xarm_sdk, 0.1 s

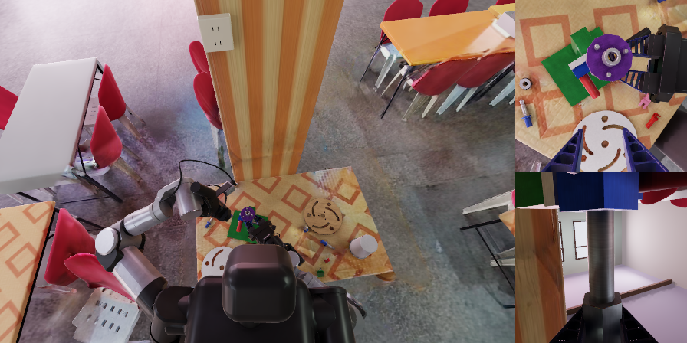R 380 35 250, 78 60 -17, -61 79 1, 27. L 348 106 388, 16 -36 -92, -69 -71 16, 35. Camera 37 -32 1314, 48 2 -88, 0 -100 -2
right.set_servo_cartesian([379.8, 34.7, 249.6, 177.5, 80.1, -144.9])
right.set_gripper_position(221)
left.set_servo_cartesian([348.0, 106.4, 388.1, 170.2, -21.5, -40.5])
left.set_gripper_position(287)

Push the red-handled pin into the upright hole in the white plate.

right.set_servo_cartesian([380.4, 34.0, 245.5, 177.3, 80.0, -145.2])
right.set_gripper_position(0)
left.set_servo_cartesian([347.8, 106.3, 388.0, 170.2, -21.5, -40.5])
left.set_gripper_position(296)
